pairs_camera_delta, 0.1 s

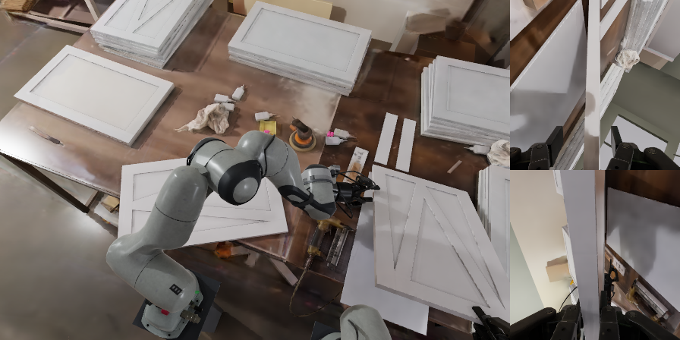R 571 371 809, -12 -58 80, -17 81 56, 17. L 455 90 1198, 97 6 24, 18 -82 -54, 56. Camera 1203, 0 -47 -88

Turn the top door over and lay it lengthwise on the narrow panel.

R: position x=+0 y=+0 z=+0 grip=-17 | L: position x=-44 y=-8 z=-13 rotation rx=+0.6 ry=-0.3 rz=+0.6 grip=-1
